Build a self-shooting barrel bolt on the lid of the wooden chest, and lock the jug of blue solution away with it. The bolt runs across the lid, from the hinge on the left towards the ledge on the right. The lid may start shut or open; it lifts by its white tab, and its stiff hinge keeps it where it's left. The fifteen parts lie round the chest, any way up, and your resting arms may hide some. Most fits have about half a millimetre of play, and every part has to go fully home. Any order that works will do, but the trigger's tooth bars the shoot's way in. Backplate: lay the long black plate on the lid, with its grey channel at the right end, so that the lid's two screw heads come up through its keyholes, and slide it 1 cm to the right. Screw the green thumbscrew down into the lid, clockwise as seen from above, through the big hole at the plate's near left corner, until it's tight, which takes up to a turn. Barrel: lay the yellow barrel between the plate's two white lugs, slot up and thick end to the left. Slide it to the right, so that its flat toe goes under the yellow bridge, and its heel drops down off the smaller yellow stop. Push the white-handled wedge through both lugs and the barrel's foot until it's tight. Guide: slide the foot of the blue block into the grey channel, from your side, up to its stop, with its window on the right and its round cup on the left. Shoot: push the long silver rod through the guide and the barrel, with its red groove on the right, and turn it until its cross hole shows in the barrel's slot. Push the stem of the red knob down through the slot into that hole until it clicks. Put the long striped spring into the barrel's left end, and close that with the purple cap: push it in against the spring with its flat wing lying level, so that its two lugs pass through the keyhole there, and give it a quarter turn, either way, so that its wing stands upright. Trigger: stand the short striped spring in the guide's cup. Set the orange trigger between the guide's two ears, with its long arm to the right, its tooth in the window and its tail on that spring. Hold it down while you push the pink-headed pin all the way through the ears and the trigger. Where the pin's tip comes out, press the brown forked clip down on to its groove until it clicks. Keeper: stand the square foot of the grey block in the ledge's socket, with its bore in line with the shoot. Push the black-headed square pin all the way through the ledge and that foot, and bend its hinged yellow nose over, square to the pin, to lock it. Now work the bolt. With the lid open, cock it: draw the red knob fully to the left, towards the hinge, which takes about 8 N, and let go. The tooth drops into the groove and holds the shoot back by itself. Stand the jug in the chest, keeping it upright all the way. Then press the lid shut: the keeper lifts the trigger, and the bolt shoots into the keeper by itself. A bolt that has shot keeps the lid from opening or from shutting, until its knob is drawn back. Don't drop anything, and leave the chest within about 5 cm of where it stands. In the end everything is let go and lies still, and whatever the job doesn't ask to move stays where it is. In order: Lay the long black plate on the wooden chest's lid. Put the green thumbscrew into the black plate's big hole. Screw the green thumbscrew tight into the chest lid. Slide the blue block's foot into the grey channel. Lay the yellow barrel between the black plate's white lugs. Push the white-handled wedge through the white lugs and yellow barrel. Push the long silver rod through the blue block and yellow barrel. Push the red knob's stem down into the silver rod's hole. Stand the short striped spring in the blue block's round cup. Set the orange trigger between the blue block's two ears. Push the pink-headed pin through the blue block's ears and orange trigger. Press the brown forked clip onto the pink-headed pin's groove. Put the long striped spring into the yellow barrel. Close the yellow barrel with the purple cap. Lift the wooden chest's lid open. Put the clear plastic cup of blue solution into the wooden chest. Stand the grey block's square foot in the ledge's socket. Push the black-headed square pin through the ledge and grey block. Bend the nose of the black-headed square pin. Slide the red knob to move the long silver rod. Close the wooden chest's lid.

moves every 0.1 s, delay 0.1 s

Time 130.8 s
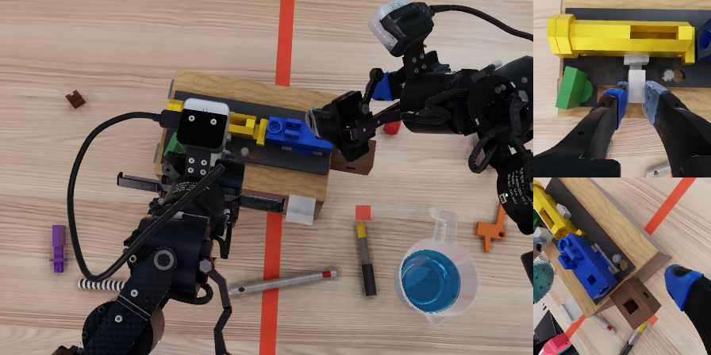C576 R518665310436572526572546552091e565626244 L486674299512576564599499483012e450646222

hold
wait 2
L501500501500501500514
L501500501500501500508
R492500499504494498500 L497492493500500500505
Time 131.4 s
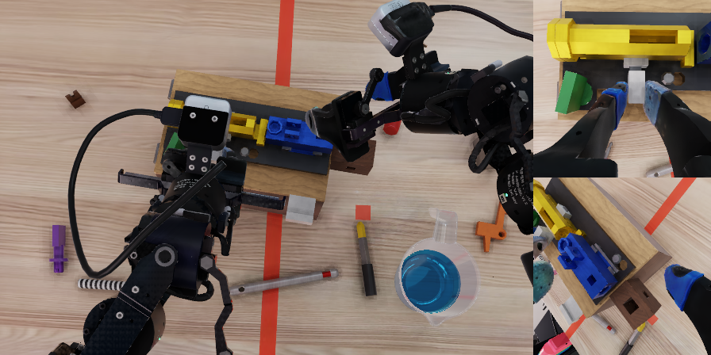C576 R518665310436572526572546552091e565626244 L486673299512575565598499483021e450645222

R483500497507489496500 L494485484
R478498496509486496500 L483482482498501501500
R477497496509486496500 L473487481496503502500
R485497498506491497500 L477492488498502502500
